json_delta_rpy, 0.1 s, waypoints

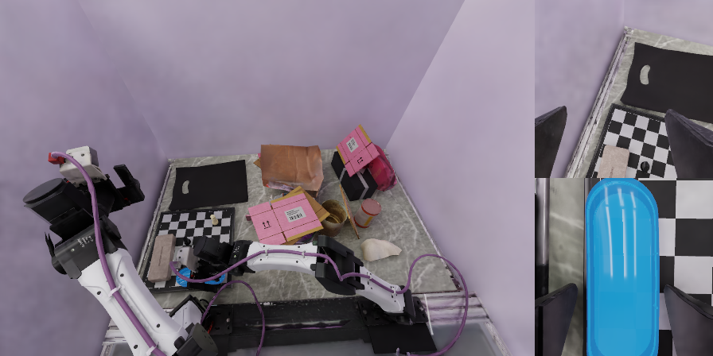R 131 304 52, -3 74 -67, 100 2 -2, 78. L 269 460 386, 93 28 -26, 29 -96 0, 88. Camera -82 72 826, 63 -1 -78, -5 -100 -3

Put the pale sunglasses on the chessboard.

{"right": {"position": {"x": 0.6, "y": -28.0, "z": 59.6}, "rotation": {"roll": 1.8, "pitch": -0.5, "yaw": -0.4}, "grip": 0.89}, "left": {"position": {"x": 0.2, "y": 0.1, "z": -0.8}, "rotation": {"roll": 0.1, "pitch": -0.2, "yaw": -0.2}, "grip": 1.00}}
